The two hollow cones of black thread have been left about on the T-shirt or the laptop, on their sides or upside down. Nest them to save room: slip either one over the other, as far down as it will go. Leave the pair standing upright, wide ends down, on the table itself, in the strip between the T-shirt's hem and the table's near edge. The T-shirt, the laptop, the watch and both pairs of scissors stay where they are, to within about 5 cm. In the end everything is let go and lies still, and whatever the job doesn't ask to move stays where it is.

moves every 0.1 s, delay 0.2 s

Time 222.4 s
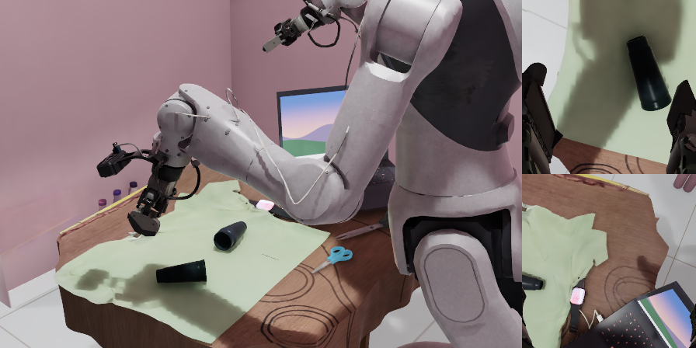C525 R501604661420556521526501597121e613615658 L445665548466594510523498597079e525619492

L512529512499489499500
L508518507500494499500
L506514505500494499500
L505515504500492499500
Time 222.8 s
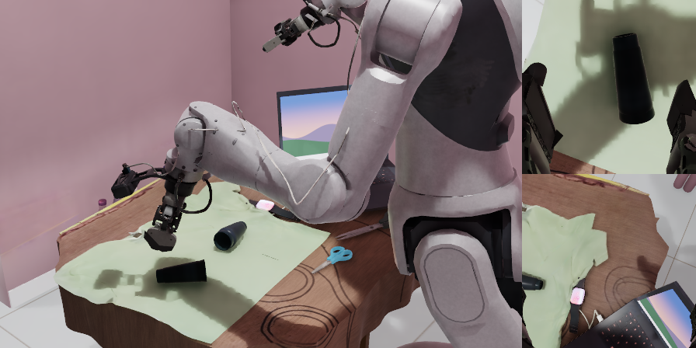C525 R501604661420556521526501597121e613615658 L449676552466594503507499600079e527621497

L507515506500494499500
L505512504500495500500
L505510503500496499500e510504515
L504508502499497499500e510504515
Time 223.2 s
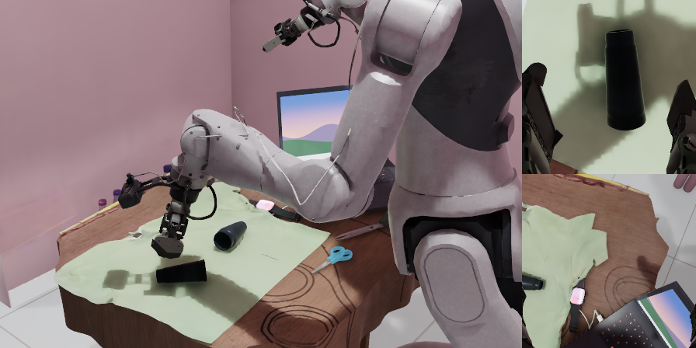C525 R501604661420556521526501597121e613615658 L451681554467594501498498600079e529622500

L504507503500497499500
L503507501500497500500
L502507500500497500500
L503507501500497499500e509502514
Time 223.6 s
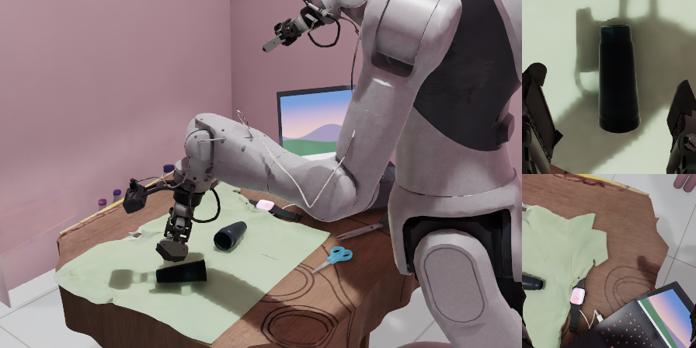C525 R501604661420556521526501597121e613615658 L452684555467594499494499600079e532623505

L502506501500497499500e510502515
L503504502
L501502499
hold
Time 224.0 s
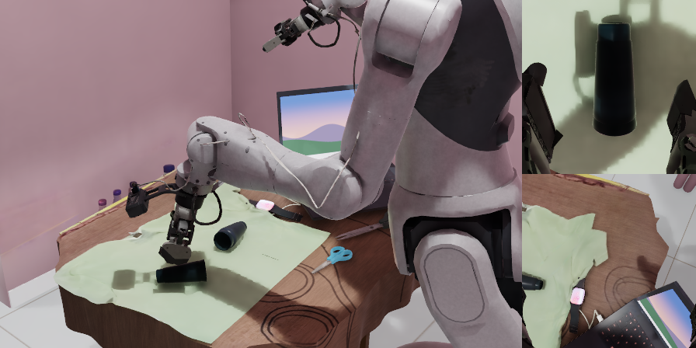C525 R501604661420556521526501597121e613615658 L453686556468595498490499599079e535624509

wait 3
L504504500
L507508501
L514515503500501500500
L518520504e522504509
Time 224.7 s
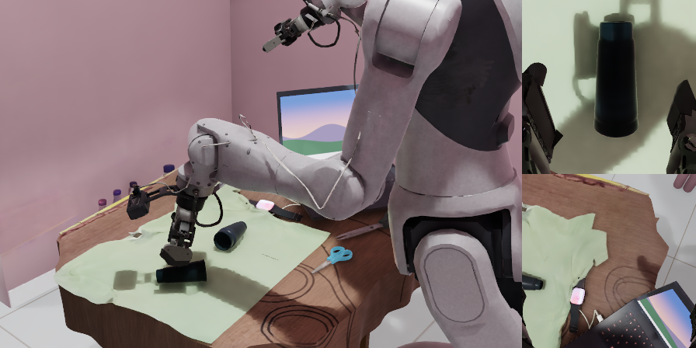C525 R501604661420556521526501597121e613615658 L454688556467595497490499599079e536624510

L515515503e519503511
L511514502500500499500
L507513501
L510515501
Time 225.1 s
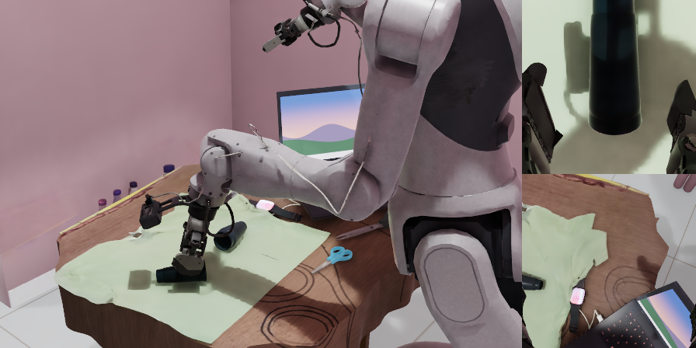C525 R501604661420556521526501597121e613615658 L459694557467594498491499600079e542625512

L506509501
L504507501e506500506
L503507501e506500507
L504508500
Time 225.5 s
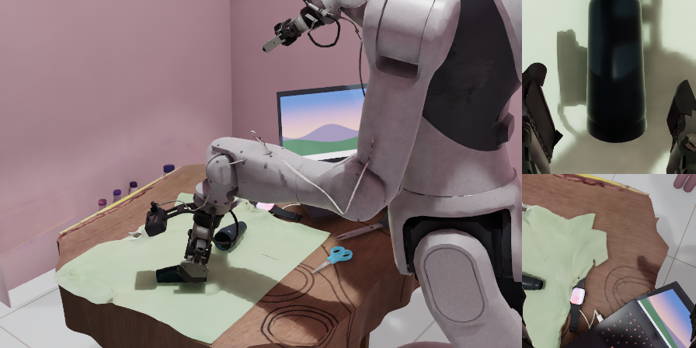C525 R501604661420556521526501597121e613615658 L461698557467594497491500600079e544625513

L503508499
L503508500
L503507501
L502506501
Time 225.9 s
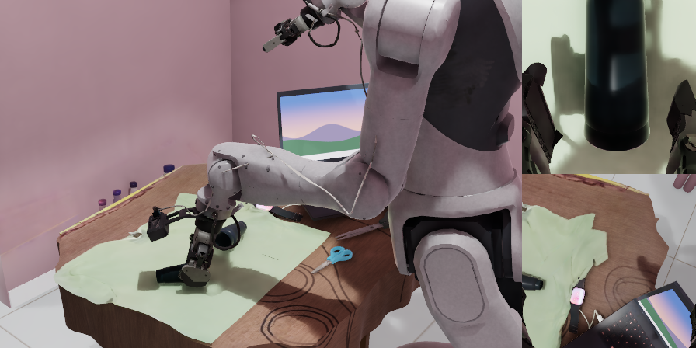C525 R501604661420556521526501597121e613615658 L462701557467594497491500600079e546625515

L501504501501501500460
L500502500501501500460
L500500499500500500463
L499499499500499500482
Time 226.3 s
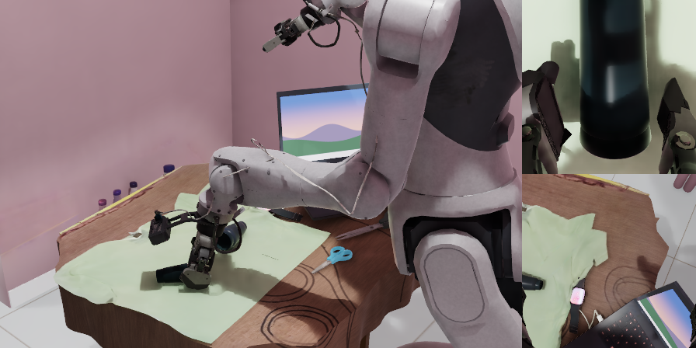C525 R501604661420556521526501597121e613615658 L463703557467594498492499600056e546625515

L499499499500499500483
L499499499500500500484
L499499500500500500484
hold
hold
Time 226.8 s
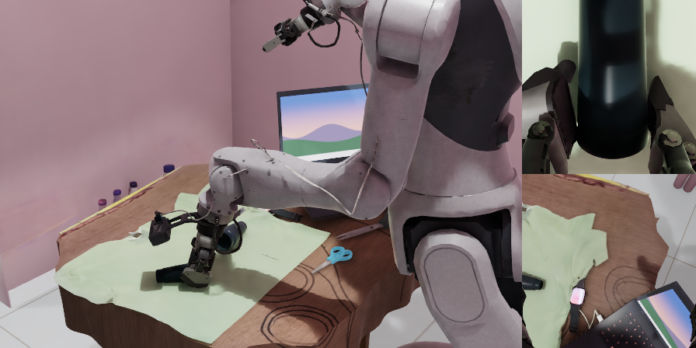C525 R501604661420556521526501597121e613615658 L463703557467594498492499600045e546625515

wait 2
R499502497499499500500 L501494500
R499504493498498500500 L501487500500501500490
R497508487497497500500e507494506 L501481501502504503490
R496511482495495500500e508493507 L502479501504507504490
R497516478495493499492 L506482501506512505490
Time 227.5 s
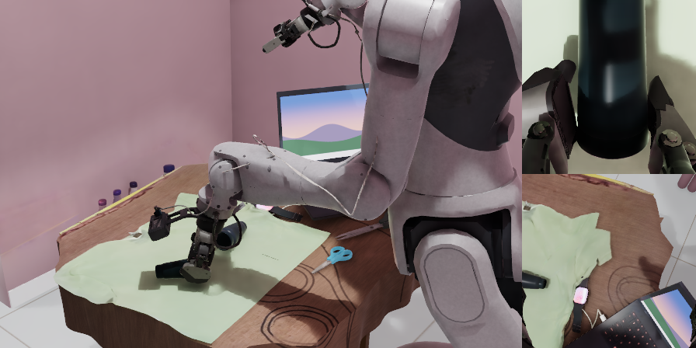C525 R500605658419556518524503597121e613615657 L463699558467594500493498600045e547626513

R495519473493493500492 L506483501508514506490
R494521468492492500491 L508487500508514506490
R495521467491491500495e504505493 L507489500507514507490
R496515476493494500500e503501498 L505494499505510505490
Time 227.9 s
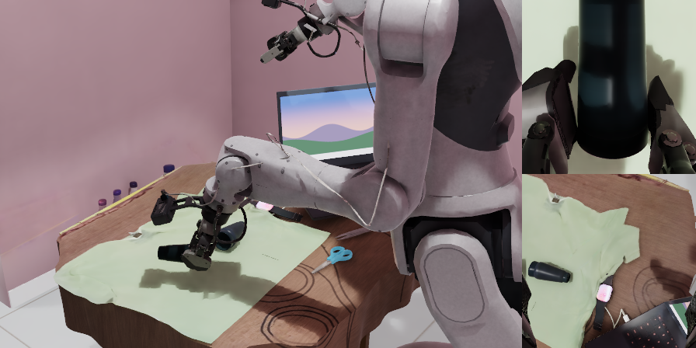C525 R498611648417556505515512598113e615615657 L465691559461591515511488599045e553627505

R497516478495495499494 L505494499505510505490
R495518472493493499495 L505491501507512506490
R496516476494493499500 L504494498505509504490
R496515477494494500495 L504493498505510504490
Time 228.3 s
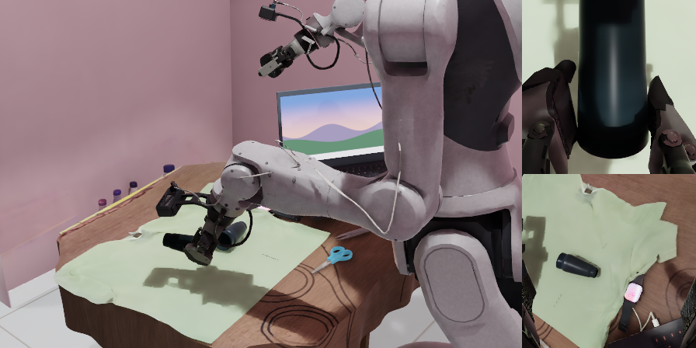C525 R495617637417556492505521598107e616617654 L467687560458585531529480594045e558627497

R495517472492493500495 L505490501507513506490
R496516476493494500500 L504493498505509505490
R496515477494494500494 L505494499505509505490
R495517471493493500495 L505490502507513506490
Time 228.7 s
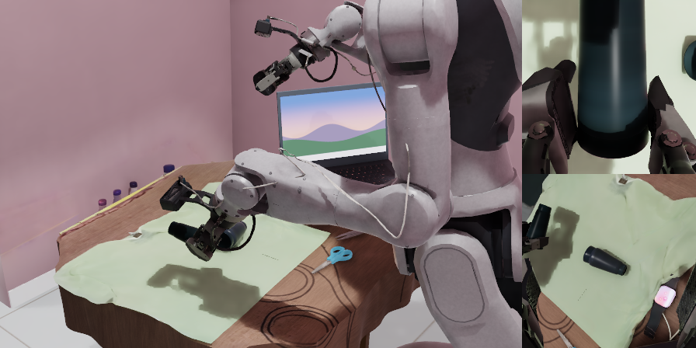C525 R493623627419554478495530595102e615620650 L469684560458579545544474586045e560625489

R496515476494494499500 L504493498505509504490
R496515476493494499494 L504493498505509505490
R494516472492493500494 L506490502508513506490
R496514477494494500500 L504494498505509504490
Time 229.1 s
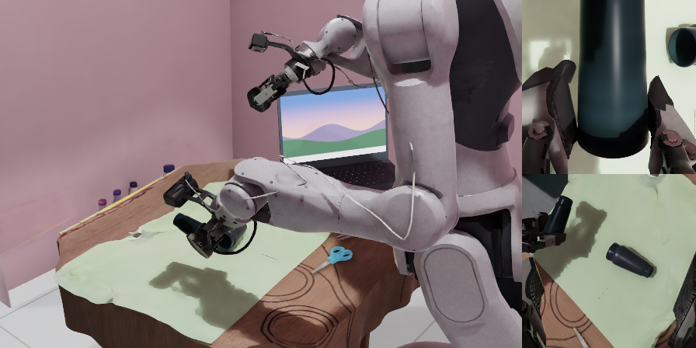C525 R491629617421551466486539591096e614622646 L471680561461571558558471576045e561624483

R496514477494494500495 L504495497505509504490
R494516472492493500495 L507492502507513506490
R495514476494494500500 L504495498504509504490
R495513476494494500495 L505494499505510504490
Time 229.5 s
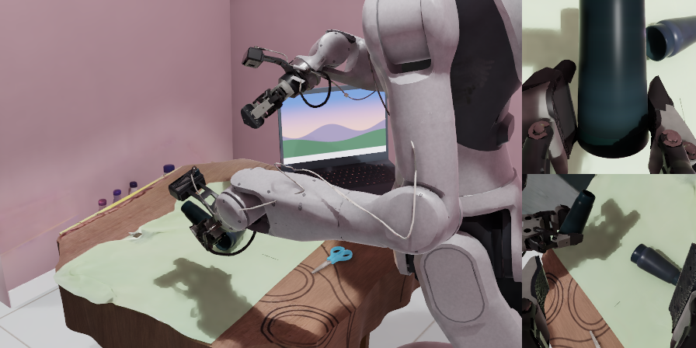C525 R489635607425547454477547585090e612624643 L473676562466562571572469562045e560622478

R494515472492493501495 L506491501508513506490
R495513477494494500500 L503495498505509504490
R495513477494494499494 L503494499505509504490
R493514472493493501495 L505490501507513506490
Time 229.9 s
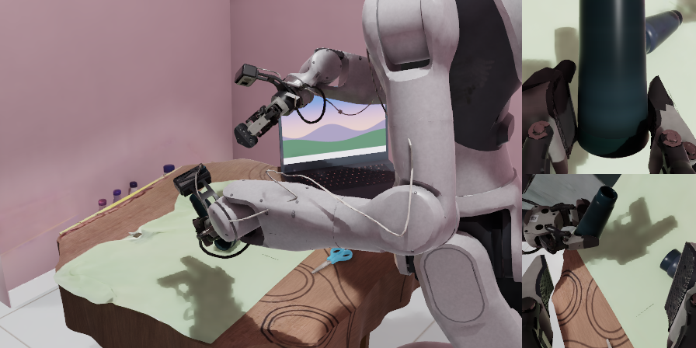C525 R487641596429541443469554578084e609626639 L475673562474553581583469547045e557620473

R495513477494494500500 L504494499505509504490
R496511480495495500495 L504495500505509504490
R495510481495495500495 L506493502506511505490
R496510481495495500500 L503494500504509504490e479490484
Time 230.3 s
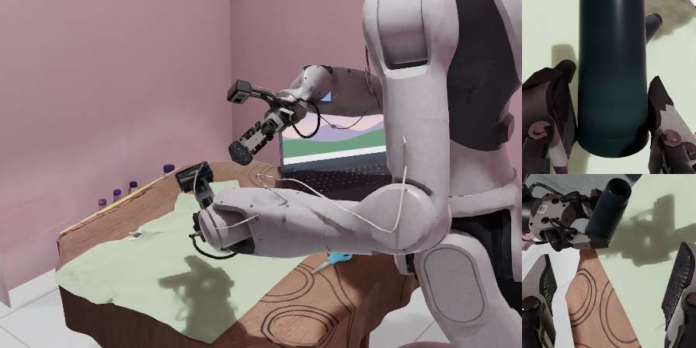C525 R485646587435536433462560570079e605627636 L477670562483544588591472531045e553619470

R496506488497497500500 L503497500503506502490e480488481
R497505490497498500500 L504499499502506502490
R498504490497498500500 L504498501503506502490
R498504491498498500500 L504497501503506502490e484491490
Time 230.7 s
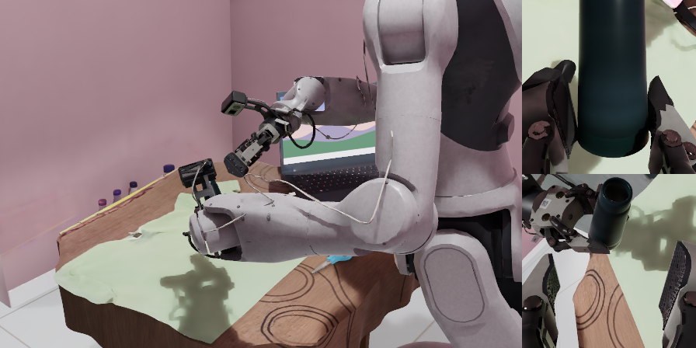C525 R484650581439532428458564564075e601628633 L478667562492537592595475519045e546616465

R498502492498498500500 L503498500502504502490e482488487
R498502493 L503500499501504502490
R498502495499499500500 L503500500501503501490
R498501496499498501500 L503499500501503501490e487491492
